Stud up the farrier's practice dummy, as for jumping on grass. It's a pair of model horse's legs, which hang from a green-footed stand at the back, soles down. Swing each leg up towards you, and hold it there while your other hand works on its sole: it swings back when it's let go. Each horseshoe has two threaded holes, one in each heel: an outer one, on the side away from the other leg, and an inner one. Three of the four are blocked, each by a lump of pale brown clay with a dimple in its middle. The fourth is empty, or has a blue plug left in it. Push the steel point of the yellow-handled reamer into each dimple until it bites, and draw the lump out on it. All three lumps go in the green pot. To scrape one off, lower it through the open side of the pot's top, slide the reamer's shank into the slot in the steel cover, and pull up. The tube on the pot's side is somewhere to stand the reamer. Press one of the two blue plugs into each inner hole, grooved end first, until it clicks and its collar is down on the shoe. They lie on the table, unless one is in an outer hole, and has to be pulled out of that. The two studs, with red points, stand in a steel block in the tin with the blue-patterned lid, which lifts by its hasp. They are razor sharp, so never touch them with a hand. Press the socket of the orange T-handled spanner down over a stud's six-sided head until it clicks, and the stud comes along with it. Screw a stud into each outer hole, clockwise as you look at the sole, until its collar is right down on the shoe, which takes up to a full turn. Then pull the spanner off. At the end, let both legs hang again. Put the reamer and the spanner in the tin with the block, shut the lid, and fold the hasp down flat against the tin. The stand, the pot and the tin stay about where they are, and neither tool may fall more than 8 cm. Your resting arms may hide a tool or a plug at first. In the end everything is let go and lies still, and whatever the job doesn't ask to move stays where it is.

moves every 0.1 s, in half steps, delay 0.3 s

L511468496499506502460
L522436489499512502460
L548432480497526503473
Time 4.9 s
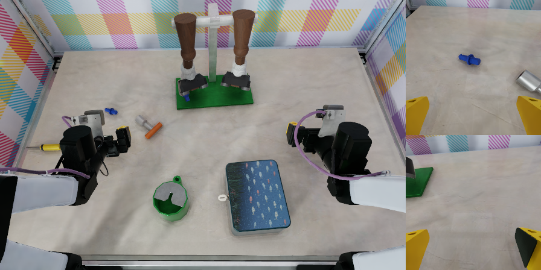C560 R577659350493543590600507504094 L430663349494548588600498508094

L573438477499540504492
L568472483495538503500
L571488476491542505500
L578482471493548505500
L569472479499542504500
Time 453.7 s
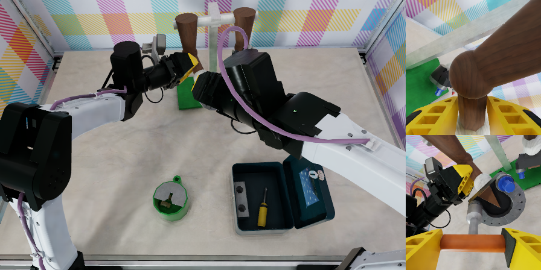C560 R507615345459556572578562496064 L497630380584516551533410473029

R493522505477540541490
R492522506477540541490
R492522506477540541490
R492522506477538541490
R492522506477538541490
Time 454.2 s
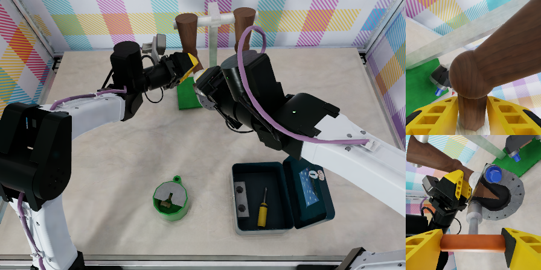C560 R508616345461556573557577471064 L497630380584516551533410473029

R491522505477538541490
R489522507477540541490
R489522507477540541490
R489520507483530530490
R489520507490520518490
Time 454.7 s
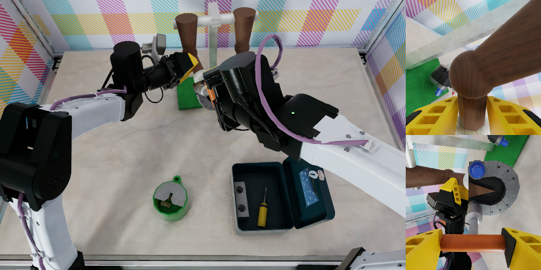C560 R508616344463557573527582450064 L497630380584516551533410473029

R488520508495512509490
R488518508496508505490
R488518508497506503490
R488520508
R500500500500500500490
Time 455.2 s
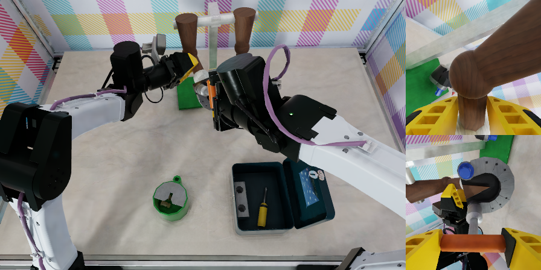C560 R508616344464557574508581441064 L497630380584516551533410473029

hold
R500500497
R499500494
R501498493
R501498493
R501500493
R501500493497502503490
R501498493496506507490
R501500493494508511490
R501500493493510512490
R501500493491512514490
R501498493492514516490
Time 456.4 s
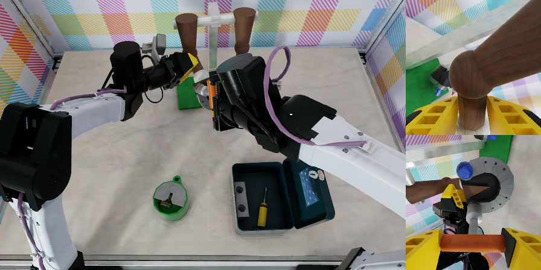C560 R508616344464557574506580441064 L497630380584516551533410473029

R501498493491512514490
R500500500500500500490
R500500500500500500490
hold
hold
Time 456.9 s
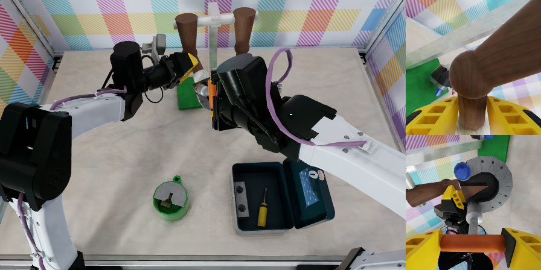C560 R508617344464557574501579439064 L497630380584516551533410473029

R500500500503498497508
R500500500504494493500
R500500500506492489500
R500500500509490486500
R503494497512492489500
R502488494515494494500
R504484493509494495500
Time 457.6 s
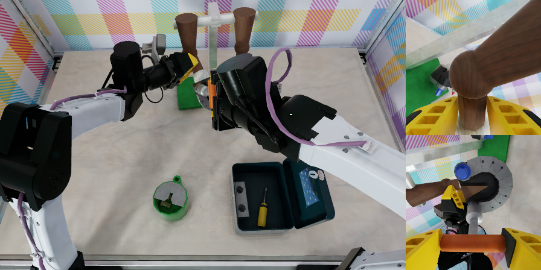C560 R508617344464557574503580439064 L497630380584516551533410473029

R504480493502494494500
R504478488502494494500
R509476486502496494500
R512472479505496494500
R517468473507496495500
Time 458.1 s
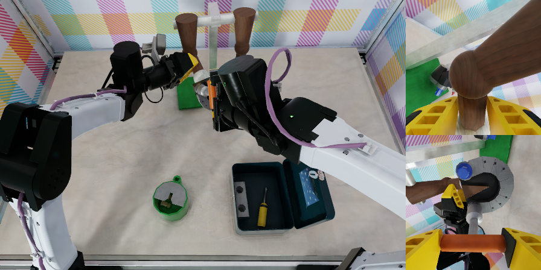C560 R508617344464556574505581441064 L497630380584516551533410473029

R521464465507496495500
R524462461505496494500
R526462459504496495500
R522470466504498493500
R519480467502498491500
R519484467500498490500
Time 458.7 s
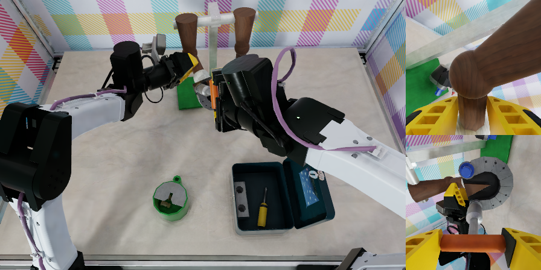C560 R509614342463556574505581442064 L497630380584516551533410473029

R522482464500498490500
R525478463500498490500
R523478465500498490500
R520482470500498490500
R517484473502498491500
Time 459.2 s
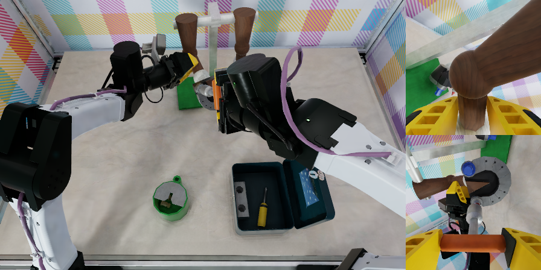C560 R511612340462556574505581442064 L497630380584516551533410473029

R515482476502498491500
R513480477502498494500
R513480477502498494500
R513478477502498494500
R513478477502498494500
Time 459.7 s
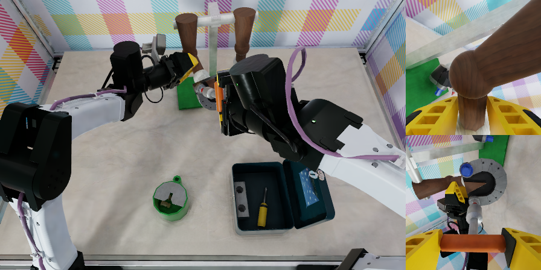C560 R512612338463557573506580441064 L497630380584516551533410473029

R513478477504498495500
R512478479504498495500
R512476479504498495500
R512478479504498495500
R512478479504498495500
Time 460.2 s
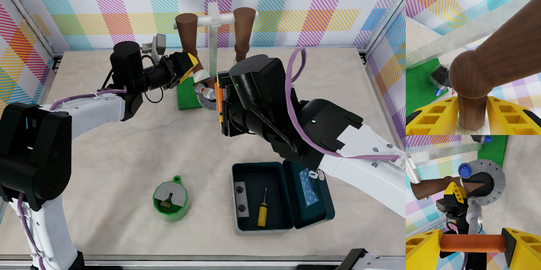C560 R512612338463558573506580440064 L497630380584516551533410473029

R512478479504498495500
R512478479504498495500
R512478479504498495500
R511480483504500495500
R509488489502500494500
R507498498502502494500
R506500502502502494500
R505498504502502494500
R505498504502502494500
